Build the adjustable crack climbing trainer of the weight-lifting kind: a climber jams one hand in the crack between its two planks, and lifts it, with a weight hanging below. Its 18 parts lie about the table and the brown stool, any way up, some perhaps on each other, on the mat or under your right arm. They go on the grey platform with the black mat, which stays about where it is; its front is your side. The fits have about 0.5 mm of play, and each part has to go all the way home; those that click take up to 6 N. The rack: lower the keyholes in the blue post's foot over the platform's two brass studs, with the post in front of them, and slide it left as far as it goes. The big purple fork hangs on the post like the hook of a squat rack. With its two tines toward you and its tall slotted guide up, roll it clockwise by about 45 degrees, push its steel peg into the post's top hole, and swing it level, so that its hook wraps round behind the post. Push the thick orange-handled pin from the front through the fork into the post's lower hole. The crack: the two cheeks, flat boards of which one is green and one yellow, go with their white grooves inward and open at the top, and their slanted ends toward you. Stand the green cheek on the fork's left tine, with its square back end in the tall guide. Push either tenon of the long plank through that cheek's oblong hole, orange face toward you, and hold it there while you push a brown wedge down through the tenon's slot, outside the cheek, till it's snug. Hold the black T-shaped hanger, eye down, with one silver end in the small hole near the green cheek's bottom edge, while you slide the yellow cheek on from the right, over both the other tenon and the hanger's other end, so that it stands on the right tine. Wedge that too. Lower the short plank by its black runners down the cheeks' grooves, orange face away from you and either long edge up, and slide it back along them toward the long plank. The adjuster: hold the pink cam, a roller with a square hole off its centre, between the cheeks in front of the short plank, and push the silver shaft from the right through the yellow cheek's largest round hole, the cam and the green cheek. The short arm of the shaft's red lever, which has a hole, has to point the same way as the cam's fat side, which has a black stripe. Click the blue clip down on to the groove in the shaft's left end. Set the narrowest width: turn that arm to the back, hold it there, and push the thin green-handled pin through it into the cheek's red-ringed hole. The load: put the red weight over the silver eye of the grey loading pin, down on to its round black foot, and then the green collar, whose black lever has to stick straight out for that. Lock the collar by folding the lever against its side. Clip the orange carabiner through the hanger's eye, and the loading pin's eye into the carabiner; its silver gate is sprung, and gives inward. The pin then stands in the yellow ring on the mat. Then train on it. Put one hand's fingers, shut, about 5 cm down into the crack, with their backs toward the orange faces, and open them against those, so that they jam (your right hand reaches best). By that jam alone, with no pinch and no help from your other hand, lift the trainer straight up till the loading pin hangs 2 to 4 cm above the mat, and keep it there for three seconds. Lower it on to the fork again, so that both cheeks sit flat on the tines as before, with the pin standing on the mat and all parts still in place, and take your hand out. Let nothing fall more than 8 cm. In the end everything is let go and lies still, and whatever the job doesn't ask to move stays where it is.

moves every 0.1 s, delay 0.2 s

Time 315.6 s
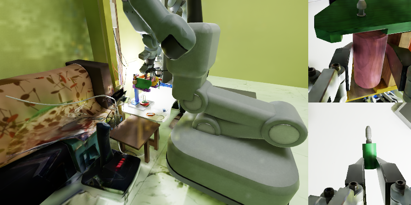C527 R509609540506597475403500476013e545456561 L490581499490593537419471550034e465446417

R496477488500518500490
R496477488500518500490e516481487
R495477487500518500490e516481486
R496477488501517500490
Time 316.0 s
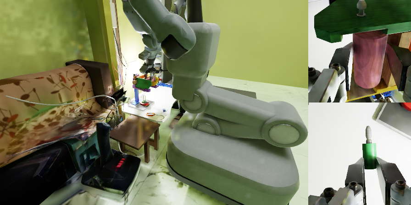C527 R506600535499597474400500504013e552449558 L490581499490593537419471550034e465446417

R496477488501517500490
R495476487500517501490
R495476487500517501490
R495477487500518500490
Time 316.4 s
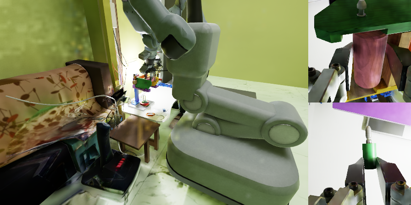C527 R504591530492597476405500531013e559443553 L490581499490593537419471550034e465446417

R495477487500518500490
R497486492501509500490
R500495496
hold
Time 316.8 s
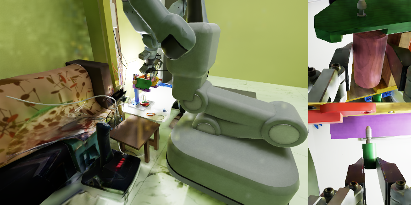C527 R502582526486597478416500554013e567438548 L490581499490593537419471550034e465446417

hold
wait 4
R498501497
R496501493500500501490
R497501493
